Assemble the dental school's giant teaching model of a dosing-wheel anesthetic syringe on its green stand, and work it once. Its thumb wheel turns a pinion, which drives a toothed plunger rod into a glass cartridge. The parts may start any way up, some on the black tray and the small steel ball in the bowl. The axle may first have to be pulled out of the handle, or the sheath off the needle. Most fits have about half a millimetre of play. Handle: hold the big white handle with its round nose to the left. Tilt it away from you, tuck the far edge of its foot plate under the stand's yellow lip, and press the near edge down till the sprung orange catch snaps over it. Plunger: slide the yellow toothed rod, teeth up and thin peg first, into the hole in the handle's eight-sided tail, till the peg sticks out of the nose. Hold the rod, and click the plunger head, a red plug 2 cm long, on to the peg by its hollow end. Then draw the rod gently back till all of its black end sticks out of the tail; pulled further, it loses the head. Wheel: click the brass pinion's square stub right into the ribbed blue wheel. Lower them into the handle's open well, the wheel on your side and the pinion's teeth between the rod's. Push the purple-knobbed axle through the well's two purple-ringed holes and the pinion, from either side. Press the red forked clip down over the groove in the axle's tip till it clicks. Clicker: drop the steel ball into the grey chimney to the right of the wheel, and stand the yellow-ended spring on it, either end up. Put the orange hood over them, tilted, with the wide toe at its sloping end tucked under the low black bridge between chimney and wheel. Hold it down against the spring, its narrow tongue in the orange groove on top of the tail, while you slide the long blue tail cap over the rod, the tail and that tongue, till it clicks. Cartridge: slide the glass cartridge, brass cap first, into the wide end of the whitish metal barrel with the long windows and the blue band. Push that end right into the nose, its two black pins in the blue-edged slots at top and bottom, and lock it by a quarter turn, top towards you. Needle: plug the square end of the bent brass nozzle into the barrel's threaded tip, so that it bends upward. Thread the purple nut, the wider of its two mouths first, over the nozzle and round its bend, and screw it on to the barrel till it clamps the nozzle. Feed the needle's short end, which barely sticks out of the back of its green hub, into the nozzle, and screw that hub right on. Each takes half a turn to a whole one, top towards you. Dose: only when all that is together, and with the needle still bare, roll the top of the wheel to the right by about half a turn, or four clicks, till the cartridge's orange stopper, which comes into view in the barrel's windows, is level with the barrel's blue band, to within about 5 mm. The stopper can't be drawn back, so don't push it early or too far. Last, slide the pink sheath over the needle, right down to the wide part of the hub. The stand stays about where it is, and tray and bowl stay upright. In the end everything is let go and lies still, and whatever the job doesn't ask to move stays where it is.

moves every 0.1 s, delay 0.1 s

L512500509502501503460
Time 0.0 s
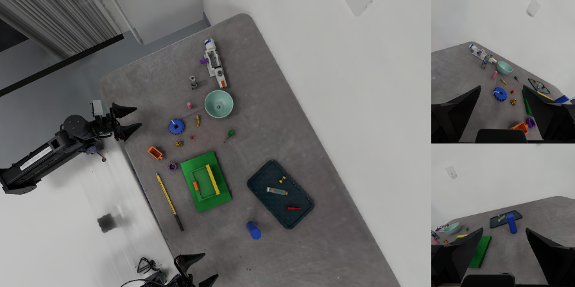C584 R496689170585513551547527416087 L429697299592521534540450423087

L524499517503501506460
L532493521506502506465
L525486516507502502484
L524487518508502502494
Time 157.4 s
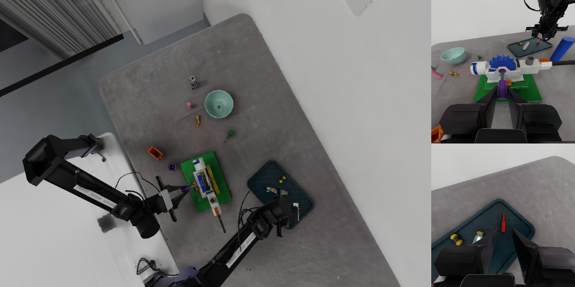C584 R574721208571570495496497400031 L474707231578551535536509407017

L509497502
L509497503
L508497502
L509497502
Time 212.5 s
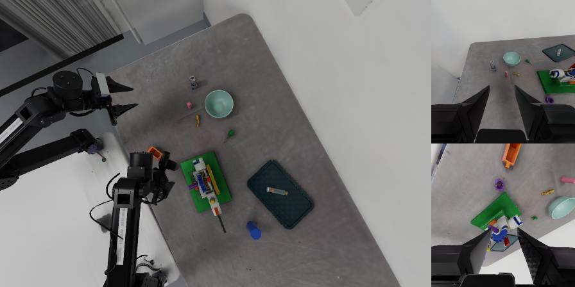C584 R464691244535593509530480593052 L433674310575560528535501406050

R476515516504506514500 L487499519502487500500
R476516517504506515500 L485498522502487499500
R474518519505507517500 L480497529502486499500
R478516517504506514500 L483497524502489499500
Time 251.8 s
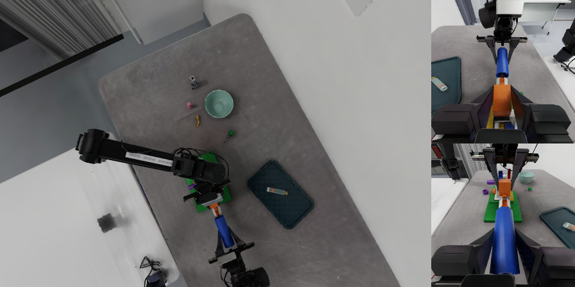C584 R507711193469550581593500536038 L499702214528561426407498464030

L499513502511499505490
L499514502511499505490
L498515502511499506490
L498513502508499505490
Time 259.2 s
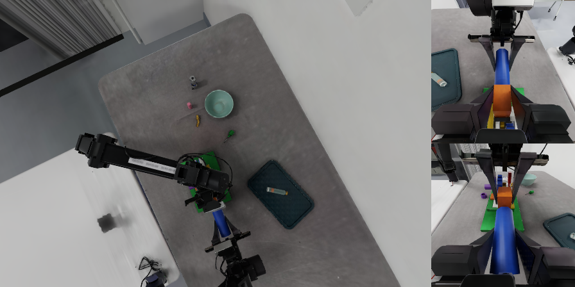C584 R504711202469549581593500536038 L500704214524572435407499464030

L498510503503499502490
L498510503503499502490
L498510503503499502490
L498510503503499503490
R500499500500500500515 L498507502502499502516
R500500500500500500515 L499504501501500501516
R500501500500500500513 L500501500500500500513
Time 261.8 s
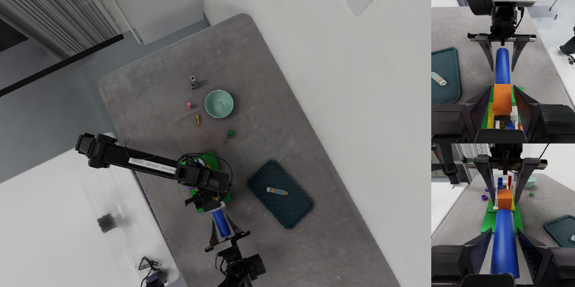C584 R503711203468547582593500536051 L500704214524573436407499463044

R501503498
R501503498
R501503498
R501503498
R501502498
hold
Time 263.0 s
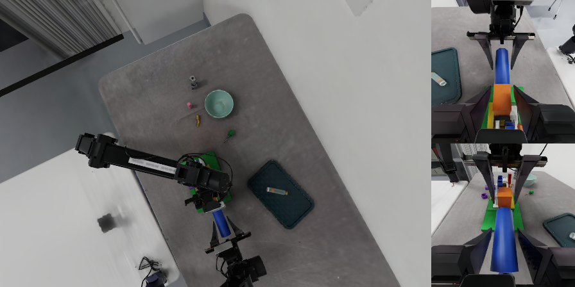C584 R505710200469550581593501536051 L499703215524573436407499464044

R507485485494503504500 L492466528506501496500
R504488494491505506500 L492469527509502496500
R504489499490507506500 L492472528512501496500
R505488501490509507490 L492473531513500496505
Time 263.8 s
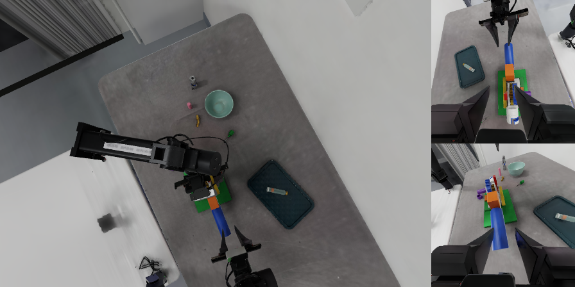C584 R511701196474563573597518519042 L496680235532582452407516466048

R508490507490509506500 L490490542513497499500
R509493507490510506500 L491493543513498498500
R510496508489510506500 L490497542513499499500
R510496508489510506500 L490500543514498499500
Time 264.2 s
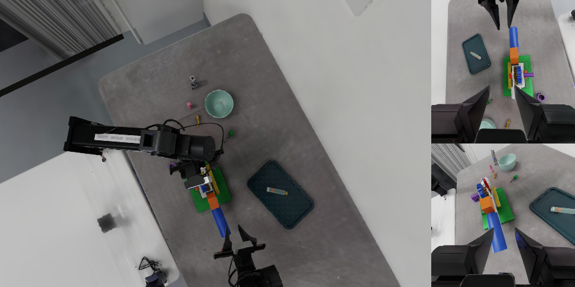C584 R515697199478571567597525506042 L493676249535587466409523467048

R511496509490510505500 L490501543514498500500
R512498509489510505500 L490500543513499501500
R512498510489510504500 L490500543513499501500
R512499510490510504500 L489500543513499502500
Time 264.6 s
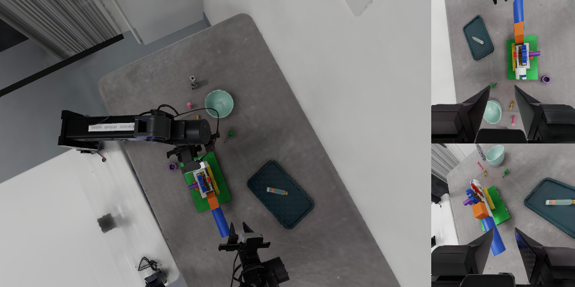C584 R519696202480578559595531491042 L491677264536591480409529469048

R512500509490511503500 L489499543513499502500
R513501509490511503500 L489499543513499502500
R513500510491512502500 L489499543513499503500
R513500510492513502500 L488498542513499504500
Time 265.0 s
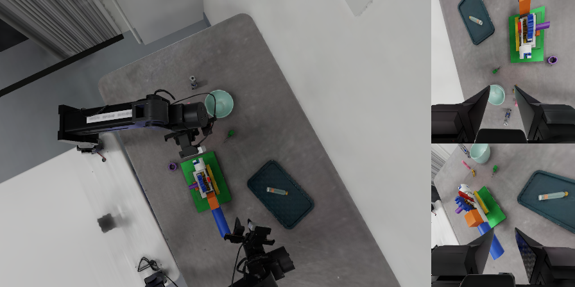C584 R524696206484585551592532476042 L488677280534594493409531472048

R513500510492513501500 L488499542513499504500
R513500510492513501500 L488502542513499506500
R513501510492513501500 L489502543512499506500
R513501509493514500500 L488502542512499507500
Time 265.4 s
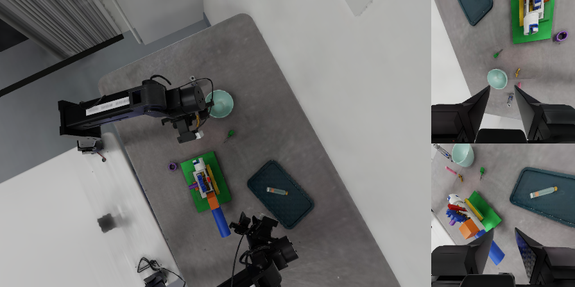C584 R528696209490589544586530459042 L486676295531595508408532476048

R513501509493514499500 L488502542512499507500
R514500510494514499500 L487503541511500508500
R514500510494514499500 L487504542511500508500
R514501509495515499500 L487511539511500509500
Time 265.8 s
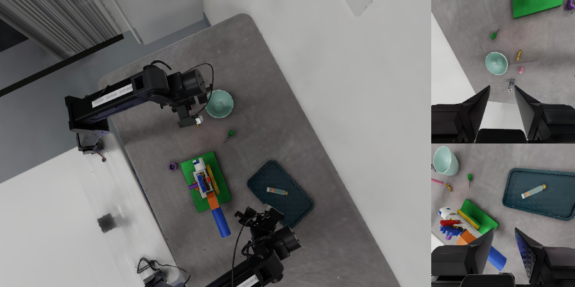C584 R533696213497593537579525443042 L483677310525595520407529479048

R514501509495515498500 L488517537511501510500
R514501509495515497500 L491520535510502509500
R513502510496515497500 L492524531510502509500
R513503509497515497500 L493528526510501509500
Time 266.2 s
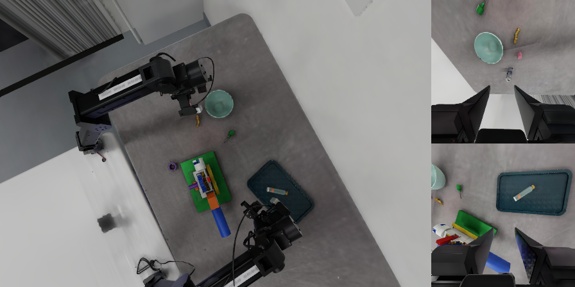C584 R537696216505595530568519429042 L480684323515594531404521484048

R514503509497515497500 L494528524510501509500
R515504509498515496500 L494528524510502508500
R513506509498515496500 L493529524510504509500
R514506510498515495500 L493530523509505509500
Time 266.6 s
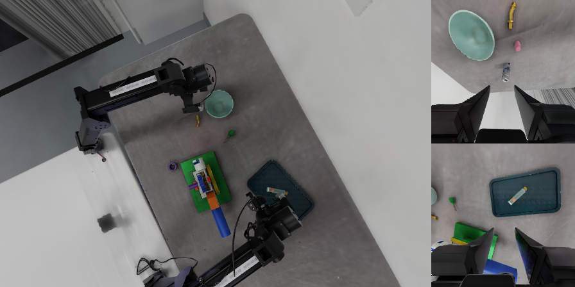C584 R541697219512596525555514418042 L478697330505592540401511488048

R515506510499515495500 L495529522508505508500
R514507509500516495500 L496532521507505507500
R514508508500516494500 L496534520506505507500
R514512508500518493500 L496520513504503505500
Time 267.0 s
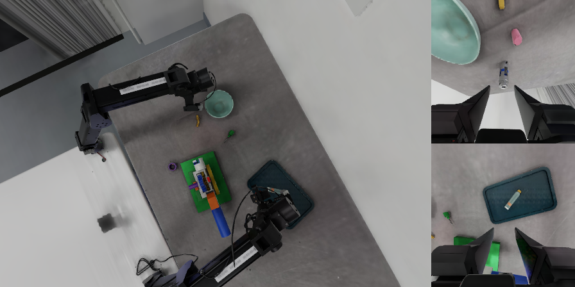C584 R544700221520596520540510409042 L477709337501588547400504495048

R514516509501520493500 L496506507503501503500
R514515508502522491500 L496499503
R515512508503522490500 L495499502
R514511508504522489500 L495499502
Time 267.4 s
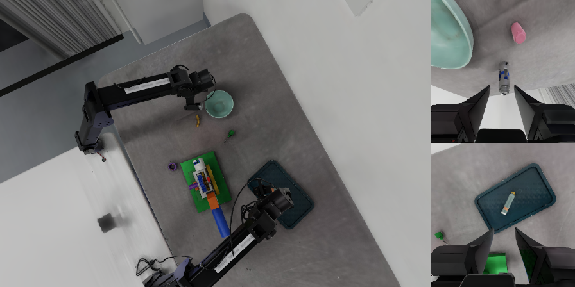C584 R547707224530595513519507402042 L477713339500588548400502497048

R514511507505522489500 L495499502
R513512506506522489500 L495499502
R513510506507521489500 L495499502
R511504504505514492500 L495498502
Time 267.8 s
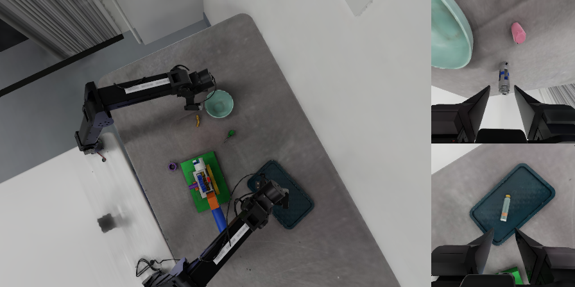C584 R550714225542591507495510401042 L477713339500588548400502497048

R510503504504509493500 L495499502
R509505502502507495500 L495499501
R508507502502506496500 L496499501
R507507502501505496500 L496499501
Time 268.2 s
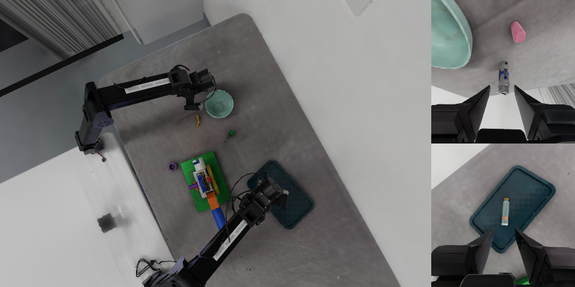C584 R552716226547588506485514402042 L477713340500587549400502497048

R507508502501504496500 L496499501
R506509501501504496500 L496499501
R506509502501504497500 L496499501
R506507502500504497500 L496499501
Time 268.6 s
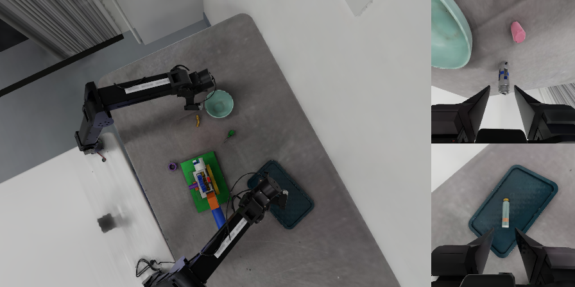C584 R553719226549587505482516403042 L477713340500587549400501497048

R505504501500503497500 L496499501
R505500501500502497500 L497499501
R505498501501501497500 L498499500
R504499501 L498499500
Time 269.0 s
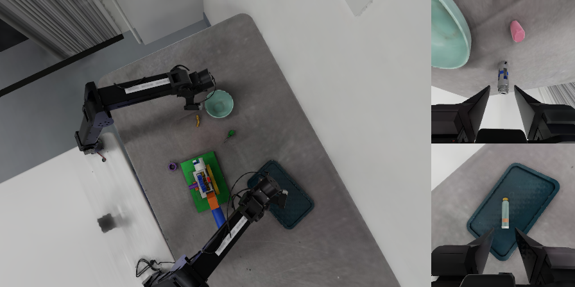C584 R553721227550587504480516403042 L477713340499587549400501497048

R504499501 L498499500
R503498500 L498499500
R503498500 L498499500
R503498500 L498499500
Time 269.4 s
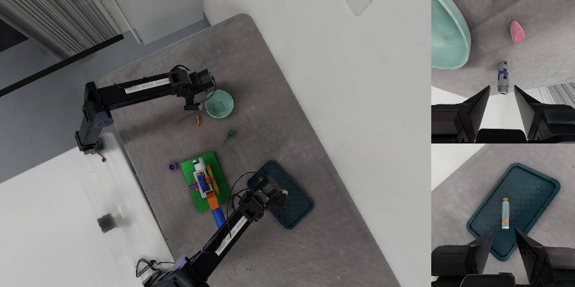C584 R553721227550587504480516403042 L477713340499587549400501497048

R504497501
R504497501
R504497500
R504497501
R504497501
R504497500
R504497500
R504497501
R504497501
R504497501
R504497501
R503497501
R504497500
R504497501
R504497501
R504497501
R504497501
R504497501 L500507504
R504497500 L500514507
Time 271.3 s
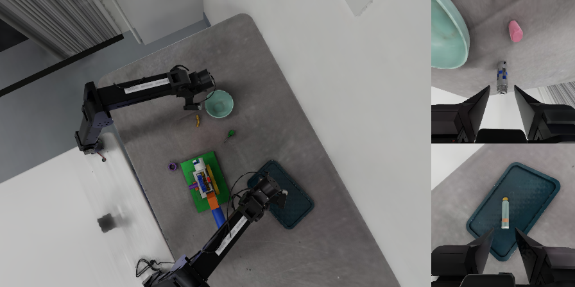C584 R553721226550587504480516403042 L476713340499587549400500497048

R503497501 L502514507
R503498500 L503514506
R503498500 L502513505
R503497500 L502513504
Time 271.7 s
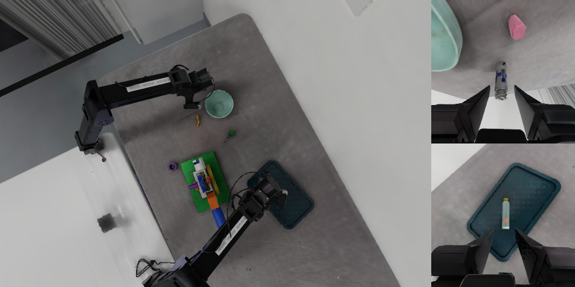C584 R554721227550586505480517403042 L476717342499587550400500497048

R503498500 L502512504
R502498500 L502511503
R503498500 L502509502
R503498500 L502509502
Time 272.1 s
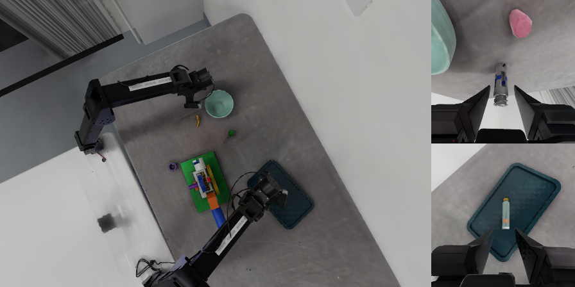C584 R554721227550586505480517403042 L476720344499587550400500497048

R503498499 L502510502
R503498499 L501509501
R503498500 L501506500
R503498500 L502504499499500500460
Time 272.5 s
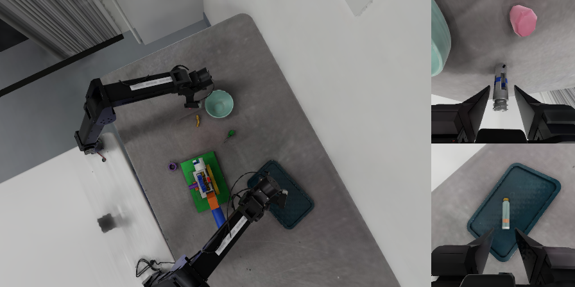C584 R554721227550586505480517403042 L475721345498587550400500497048

R502498500 L502504499499500500460
R502498500 L502504499499500500467
R503498500 L502503499499500500475
R503498500 L502503499499500500475
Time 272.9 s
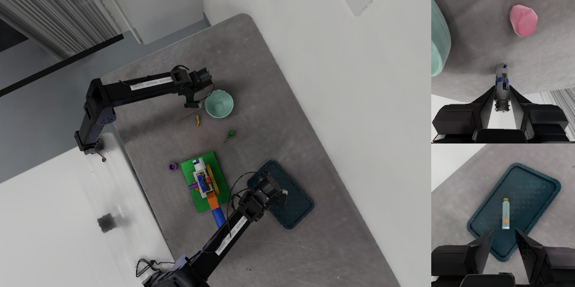C584 R554721227550586505480517403042 L476721345498587550400500497027

R502498500 L502503499499500500475
R502498499 L502503499
R503498500 L502503499
R503498500 L502503499
R503498500 L502503499
R503498499 L502503499
R503497500 L502503499
R503497500 L502503499
R502498499 L502503499
R503498499 L501503499
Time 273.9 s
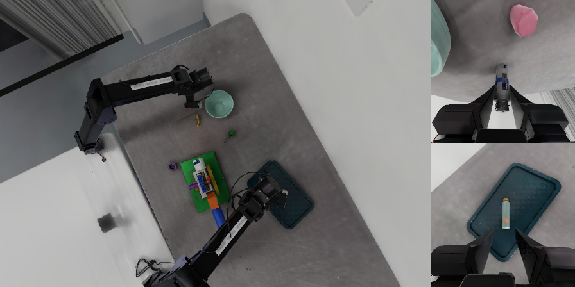C584 R554721227550586505480517403042 L476721345498587550400500497027

R503498500 L501503499
R503497500 L501503499
R502497500 L501503499
R502498500 L501503499
R503498499 L501503499
R503497500 L501503499
R502498500 L501503499
R502498500 L501502499
R503498500 L501502499
R503498500 L501502499
R503498500 L501502499
R502498500 L501502499
R503497500 L501502499
R502498500 L501502499
R502498500 L501502499
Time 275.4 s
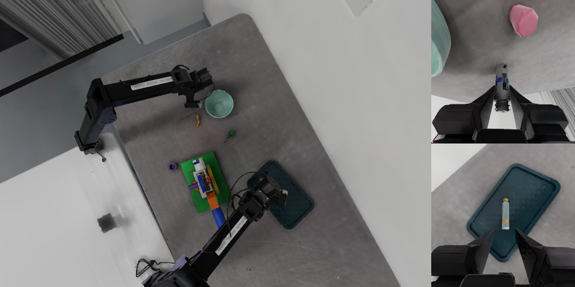C584 R554721227550586504480516403042 L476721345498587550400499497027

R502498500 L501502499
R505506501 L501502499
R507512501500501498500 L501502499
R507514501 L501502499
R506514500 L501502499
R505512500499501499500 L501502499
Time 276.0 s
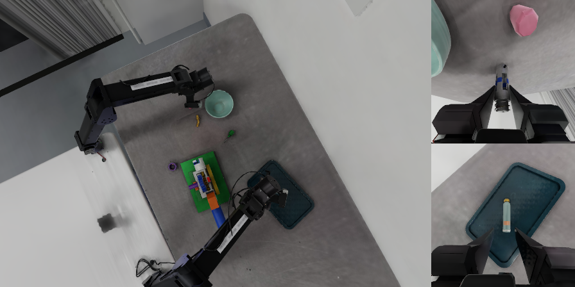C584 R555724227552586505480517404042 L476721345498587550400499497027

R505511499 L501502499
R505510499 L501502499
R505510499500501498500 L501502499
R504508499 L501502499
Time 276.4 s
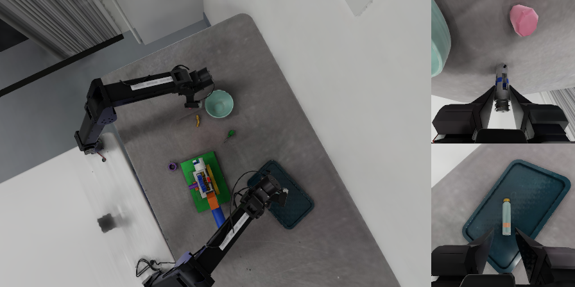C584 R557727227552585504479518404042 L476721345498587550400499497027

R503508500 L501502499
R503508499 L501502499
R502507499 L501502499
R502505499 L501502499
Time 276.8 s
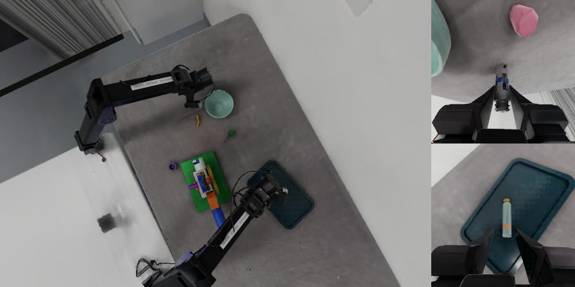C584 R557729228553585505479518404042 L476721345498587550400499497027

R501504499499501500460 L501502499
R501503499499501499460 L501502499
R502502499499501499472 L501502499
R502501499499501499483 L501502499
